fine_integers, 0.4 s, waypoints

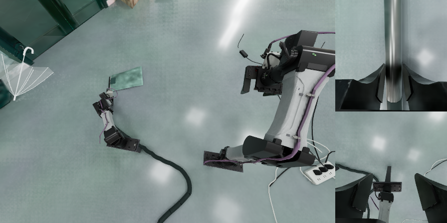R 276 -353 630, 44 2 -90, 0 -100 -2, 87. L 427 777 26, 52 55 -66, 31 -84 -46, 34. Camera -91 -81 1105, 42 17 -89, 18 -98 -10
27583,-35311,63013,-30433,3,-7083,8700,42665,77692,2599,-24347,-1996,-8311,3408

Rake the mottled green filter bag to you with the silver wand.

27577,-35311,63027,-30433,3,-7088,8700,47356,73717,2998,-23975,1057,-8895,0
